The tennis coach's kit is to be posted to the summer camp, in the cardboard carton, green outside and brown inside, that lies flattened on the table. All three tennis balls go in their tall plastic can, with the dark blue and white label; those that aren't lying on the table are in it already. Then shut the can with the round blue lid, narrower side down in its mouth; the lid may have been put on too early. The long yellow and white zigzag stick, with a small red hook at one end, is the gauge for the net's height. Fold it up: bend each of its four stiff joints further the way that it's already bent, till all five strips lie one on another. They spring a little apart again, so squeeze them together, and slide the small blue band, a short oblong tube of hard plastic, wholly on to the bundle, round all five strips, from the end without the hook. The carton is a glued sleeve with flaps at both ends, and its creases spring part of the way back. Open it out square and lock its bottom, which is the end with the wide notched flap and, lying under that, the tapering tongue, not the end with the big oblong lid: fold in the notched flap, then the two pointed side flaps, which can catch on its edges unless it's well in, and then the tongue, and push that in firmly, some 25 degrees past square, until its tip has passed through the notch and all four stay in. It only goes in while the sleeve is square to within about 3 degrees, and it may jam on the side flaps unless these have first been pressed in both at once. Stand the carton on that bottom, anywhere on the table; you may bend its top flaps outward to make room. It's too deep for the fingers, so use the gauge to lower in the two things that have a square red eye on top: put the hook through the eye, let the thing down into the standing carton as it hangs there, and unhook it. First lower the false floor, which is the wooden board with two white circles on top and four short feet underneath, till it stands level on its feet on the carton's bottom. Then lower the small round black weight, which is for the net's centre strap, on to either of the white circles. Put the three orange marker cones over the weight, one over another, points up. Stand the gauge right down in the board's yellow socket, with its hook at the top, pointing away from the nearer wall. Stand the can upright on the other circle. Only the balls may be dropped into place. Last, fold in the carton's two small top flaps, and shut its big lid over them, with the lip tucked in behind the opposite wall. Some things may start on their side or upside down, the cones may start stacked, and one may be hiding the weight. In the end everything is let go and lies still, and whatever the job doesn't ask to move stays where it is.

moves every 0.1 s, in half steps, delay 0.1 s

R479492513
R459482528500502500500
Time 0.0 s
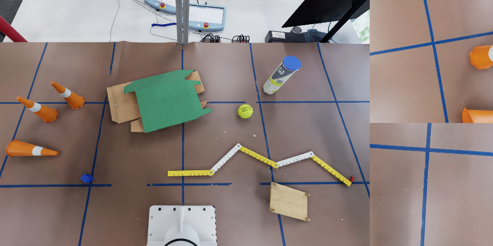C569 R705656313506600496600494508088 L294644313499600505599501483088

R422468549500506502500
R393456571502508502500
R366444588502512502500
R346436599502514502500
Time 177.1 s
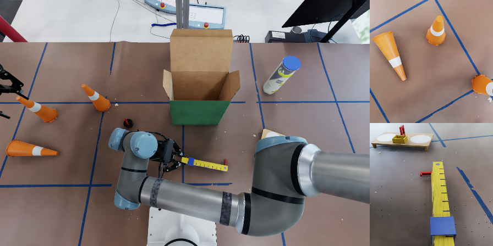C569 R502693278574566486482500402023 L374620308500600500550500587069

R502332504466472509490
R502304504452460512490
R502284504437446517490
R504272502427436519490
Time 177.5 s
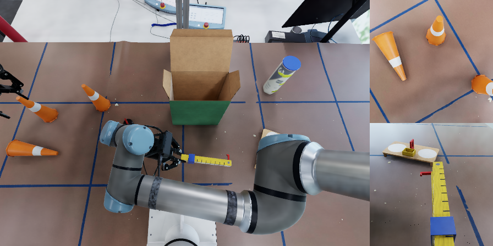C569 R502671278573567486494485401023 L374620308500600500550500587069

R514266505417426524490
R526264509411420526490
R567284521405414528490
R606306534401410530490
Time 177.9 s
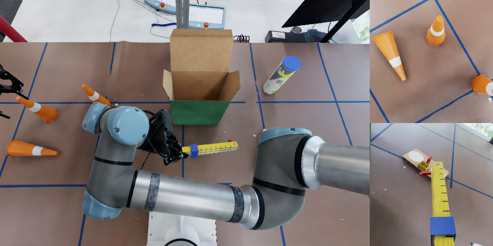C569 R504647279572568484522457413023 L374620308500600500550500587069

R648348546399406532490
R682386554397402534490
R705426559397400534490
R717454563397398536490
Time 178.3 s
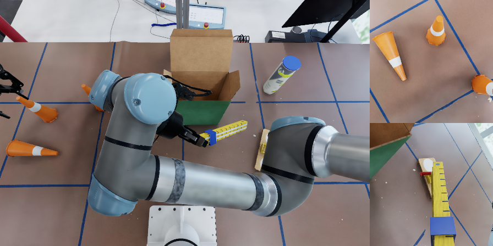C569 R519627283569570482557433452023 L374620308500600500550500587069

R727474566397396536490
R731486568397394536490
R735492568400394538490
R739494570402394538490
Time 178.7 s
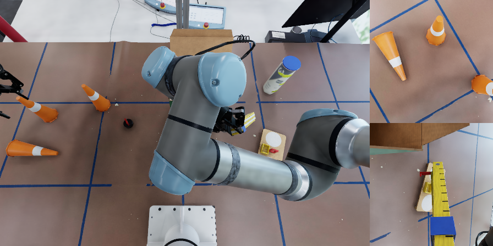C569 R548623292566573480575436516023 L374620308500600500550500587069

R743498570404396538490
R745500570408398538490
R747510565413402536490
R745522564419408535490
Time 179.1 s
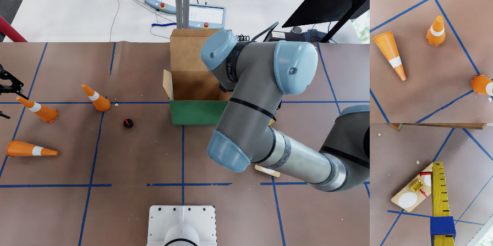C569 R571624299563574479569459560023 L374620308500600500550500587069

R714546545429420531490
R681570526441432527490
R622580507459450520490
R576584493473466513490
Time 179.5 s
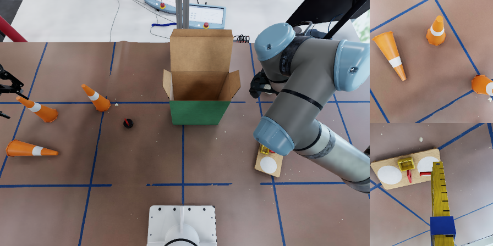C569 R598629305561576477546490588023 L374620308500600500550500587069

R537580484484480509490
R515576479492490504490
R503556482496494502490
R499538488
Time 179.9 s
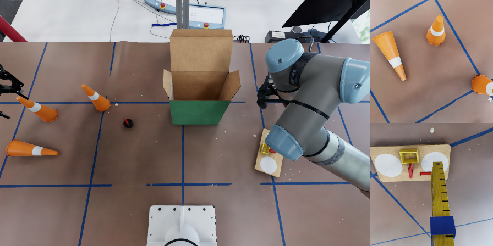C569 R604638303560577477536499593023 L374620308500600500550500587069

R500522492
R500510496
R500504500
R500502500
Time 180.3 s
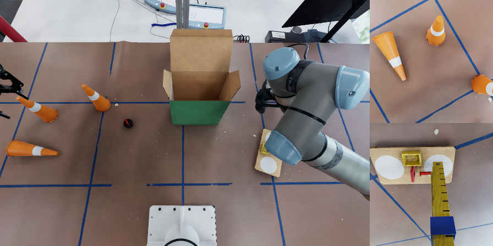C569 R604642302560577477535500594023 L374620308500600500550500587069

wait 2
R496500494
R491500488500500498490
R487500481
R487498477
R485498475
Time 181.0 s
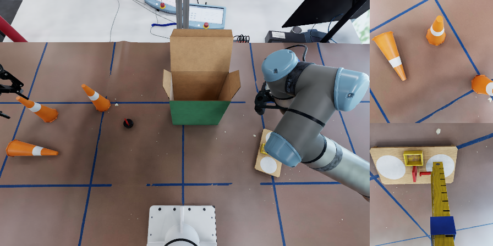C569 R604642301561576477535500594023 L374620308500600500550500587069

R487498475
R487498473
R487498473
R491500478
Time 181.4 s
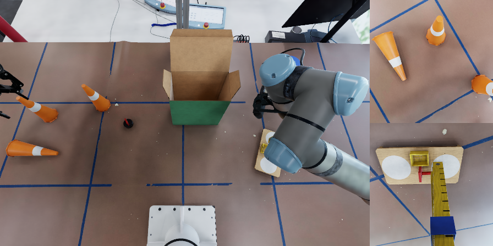C569 R602642298561576477535500594023 L374620308500600500550500587069

R495500486
R498500492
R498500496
R498492498
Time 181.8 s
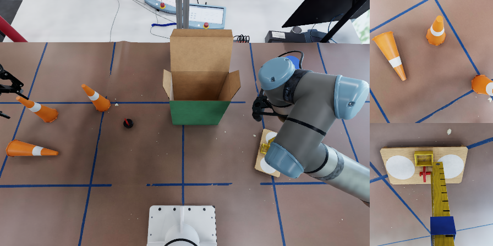C569 R601642296561576477535500594023 L374620308500600500550500587069

R498484498
R498476500
R498468500
R500458502
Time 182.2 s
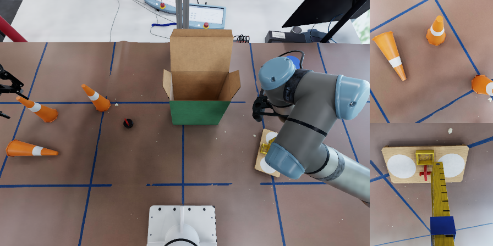C569 R601641295561576477535500594023 L374620308500600500550500587069

R500450502
R500446502
R500442502
R500456502
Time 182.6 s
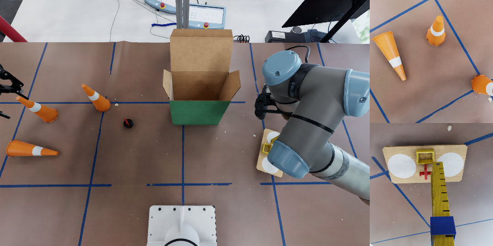C569 R601635295561576477535500594023 L374620308500600500550500587069

R500468504
R500482504
R500490504
R500494504
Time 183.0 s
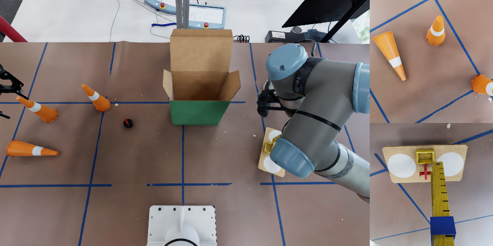C569 R601631295561576477535500594023 L374620308500600500550500587069

R500496502
R500496502
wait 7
R498476504500496500490
R496450506500492500490
R485424521500470500490
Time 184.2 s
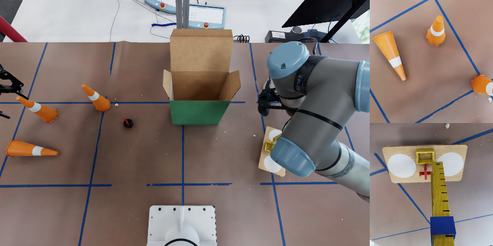C569 R601630295561576478535500594023 L374620308500600500550500587069

R473406535500450500490
R464396546500430500490
R456390554500418500490
R452390556500412500490
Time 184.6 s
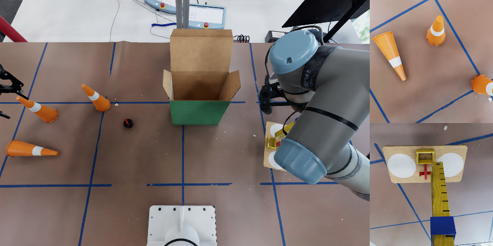C569 R599619299564576489518500598023 L374620308500600500550500587069

R451388560500408500490
R449386560500408498490
R449386560500408498490
R449386560500408498490
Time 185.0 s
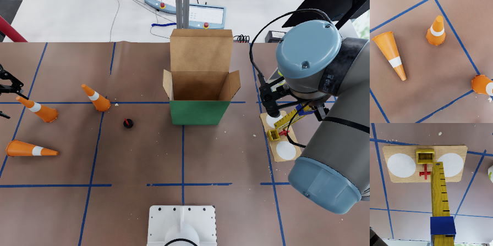C569 R592604307563576516475500597023 L374620308500600500550500587069

R447386560500408498490
R446388558500406500490
R446386558500406500490
R446386554500406500490
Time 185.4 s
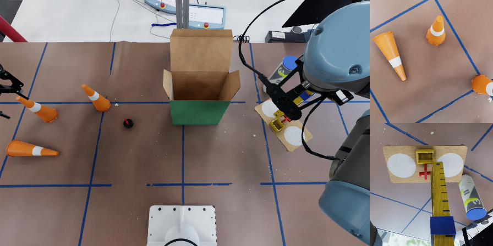C569 R587592314554576536444500583023 L374620308500600500550500587069

R446386552502406500490
R446388548502408500490
R446388544502408500490
R444392542502408500490
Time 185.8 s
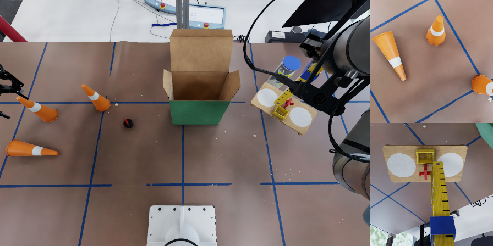C569 R580579320536576554417500555023 L374620308500600500550500587069

R442394541502406498490
R426398537502408498490
R409400534502408498490
R381420523500416498490
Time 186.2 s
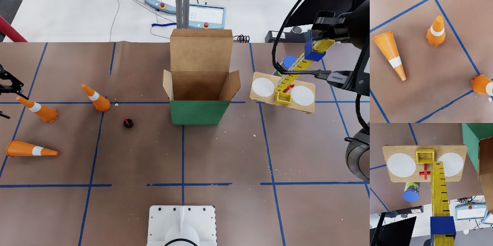C569 R573566325513576563402500520023 L374620308500600500550500587069

R357440516500424500490
R336462513500434500490
R326480511500440500490
R321494518500446500490
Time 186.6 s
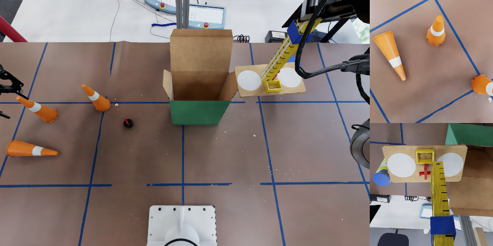C569 R557558328492576564401500487023 L374620308500600500550500587069

R319502520500448500490
R331506519500458500490
R343508517500468500490
R356510510500480500490
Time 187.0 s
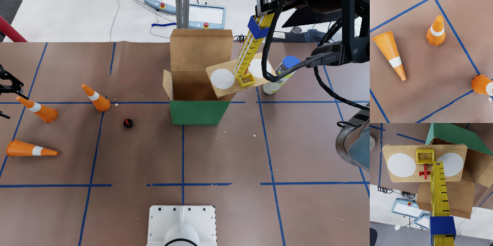C569 R534557331478576561406500465023 L374620308500600500550500587069

R366510506500488500490
R380510501500494500490
R390508501
R414520502500502500490
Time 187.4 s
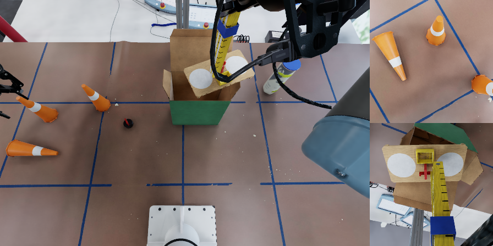C569 R520558332475576560408500461023 L374620308500600500550500587069

R436530503500508500490
R456540504500512500490
R468546505500516500490
R476550509500524500490
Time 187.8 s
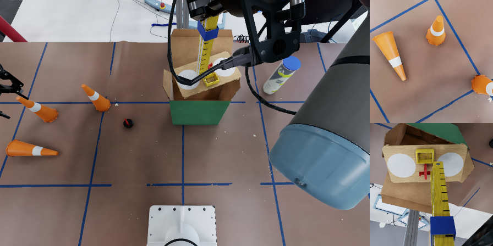C569 R512561332476576561407501463023 L374620308500600500550500587069

R483550513500534500490
R487550519498544500490
R489548522500554500490
R491540524500554500490
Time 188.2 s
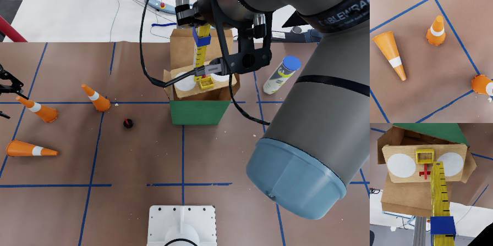C569 R510567334485576563403501476023 L374620308500600500550500587069

R493534522500552500490
R495524516500538500490
R496516510500524500490
R496510504500514500490
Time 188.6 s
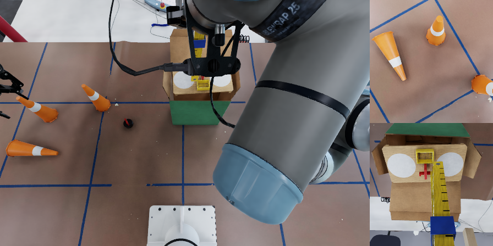C569 R509571337498576565400501496023 L374620308500600500550500587069

R496506502500506500490
R496504500
R498504500
R498502498
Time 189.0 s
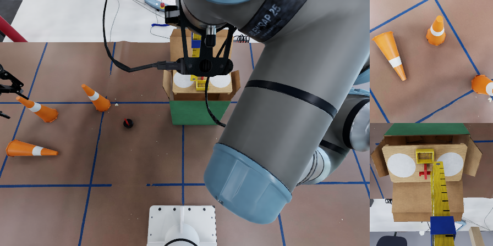C569 R509571337501576565400501501023 L374620308500600500550500587069

R498502498
R498502498
R498502498
R498502498
R498502498
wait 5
R498514502
R498528502
R498550502
R500570502
R500592500
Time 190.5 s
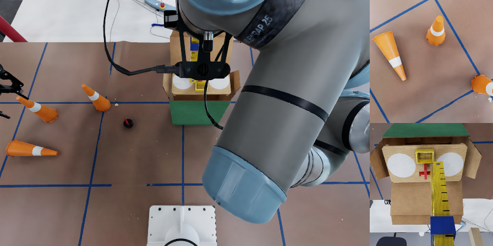C569 R508574337501576565400500500023 L374620308500600500550500587069

R502608500
R502622500
R502630500
R502634500
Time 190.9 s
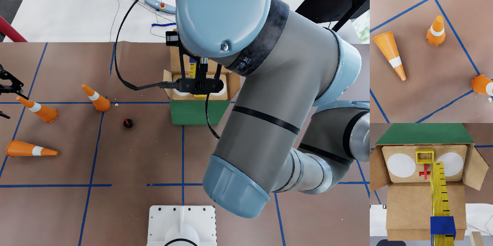C569 R508586337501576565400500500023 L374620308500600500550500587069

R502636500
R502638500
R502638500
R502636500
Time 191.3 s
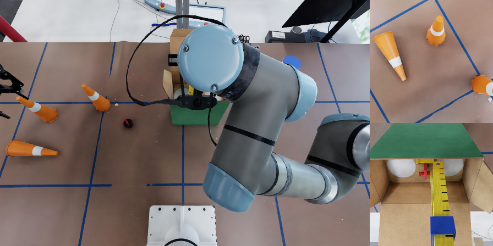C569 R508602337501576565400500500023 L374620308500600500550500587069

R502632500
R502628500
R504626500
R504616500
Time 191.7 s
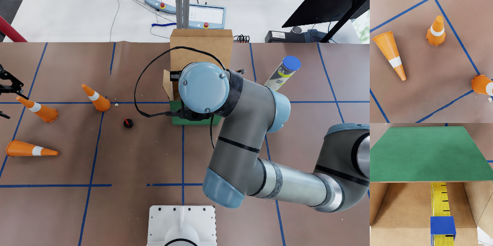C569 R508618337501576565400500500023 L374620308500600500550500587069

R504608500
R504588500
R502570500
R502556500
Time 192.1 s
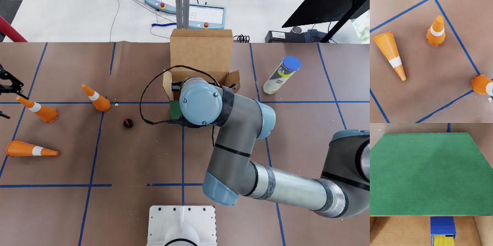C569 R508632337501576565400500500023 L374620308500600500550500587069

R502548500
R502542500
R502540500
R502530500
